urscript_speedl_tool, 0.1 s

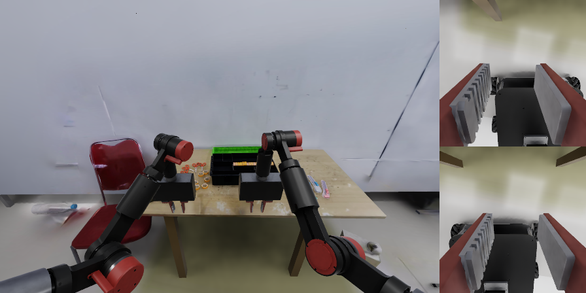R 129 526 461, 0 100 8, 100 0 -1, 32. L -162 522 460, 0 100 8, 100 0 0, 31. Base. Head 0 30. Camera 682, -1 49 87, 100 2 0

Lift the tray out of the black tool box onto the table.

speedl(in_tool([0.000, 0.000, 0.000, 0.00, 0.00, 0.00]), a=5) # right
rq_move(144) # right
speedl(in_tool([0.000, 0.000, 0.000, 0.00, 0.00, 0.00]), a=5) # left
rq_move(146) # left
set_base([0.049, -0.023, 0.00])
set_head([0.00, 0.00])
